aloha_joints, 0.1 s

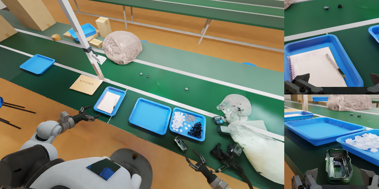R joints -85 44 39 63 38 28 -80, 335 -383 43, 51 82 -25, 85 -53 -1, 72. L joints 129 -72 -75 -135 -27 30 30, 300 360 175, 79 -17 -58, -23 -97 -3, 102. Camera 171 -101 922, 46 23 -86, 42 -91 -2
[2.249, -1.256, -1.307, -2.359, -0.472, 0.520, 0.527, 1.00, -1.480, 0.766, 0.673, 1.097, 0.666, 0.487, -1.391, 0.71]

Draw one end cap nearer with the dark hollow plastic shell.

[2.249, -1.256, -1.307, -2.359, -0.472, 0.520, 0.527, 1.00, -1.438, 0.773, 0.648, 1.055, 0.664, 0.510, -1.427, 0.70]
